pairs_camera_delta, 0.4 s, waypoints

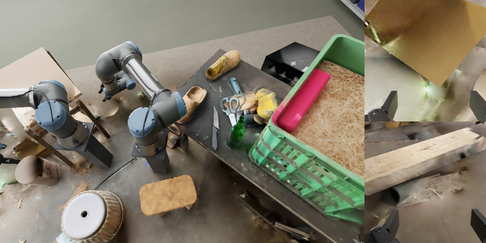R -623 -185 1588, -68 66 32, -51 -74 44, 87. L -1078 259 1338, 13 27 95, 99 7 -16, 87. Camera 1364, -5 -49 -87

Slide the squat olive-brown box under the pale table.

R: position x=+0 y=+0 z=+0 | L: position x=+3 y=+14 z=+29 rotation rx=-0.1 ry=+0.0 rz=-0.1
